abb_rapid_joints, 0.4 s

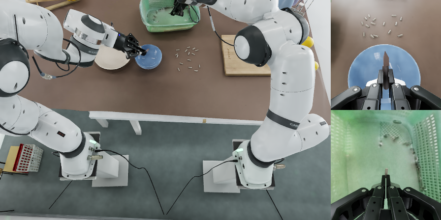R joints 21 41 5 -80 24 139 -87, 698 -6 56, 13 43 -89, 98 9 19, 4. L joints -30 -8 5 -148 -77 135 125, 416 126 89, 7 -76 -65, -100 -9 0, 11. Camera -199 -11 923, 37 2 -93, 5 -100 0
T_ROB_R: MoveAbsJ [20.8,41.2,5.3,-80.4,23.7,138.7,-87.2], vmax, fine, tool0;
T_ROB_R: g_MoveTo 3.8;
T_ROB_L: MoveAbsJ [-29.6,-8.0,5.1,-147.7,-76.7,135.1,124.6], vmax, fine, tool0;
T_ROB_L: g_MoveTo 10.8;

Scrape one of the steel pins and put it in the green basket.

T_ROB_R: MoveAbsJ [23.8,44.4,2.4,-78.6,20.2,142.9,-84.7], vmax, fine, tool0;
T_ROB_R: g_MoveTo 0.0;
T_ROB_L: MoveAbsJ [-29.5,-8.0,5.1,-147.7,-76.7,135.1,124.6], vmax, fine, tool0;
T_ROB_L: g_MoveTo 0.0;
